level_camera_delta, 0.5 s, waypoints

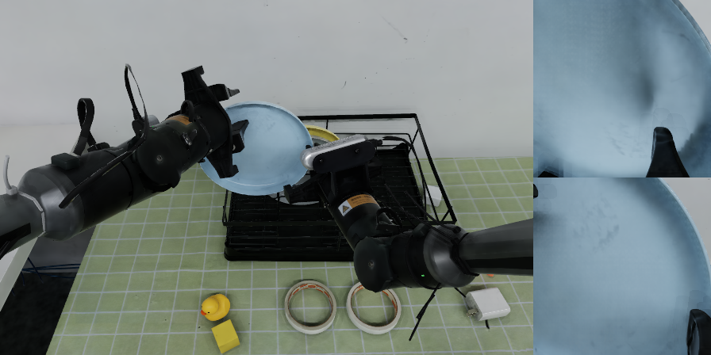R 52 418 425, -32 13 94, 95 -2 32, 4. L -63 340 436, 34 36 87, -24 -86 45, 38. Camera 669, -4 74 67, 100 5 0

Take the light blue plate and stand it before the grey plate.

R500500500500500500496 L498496502501499500462
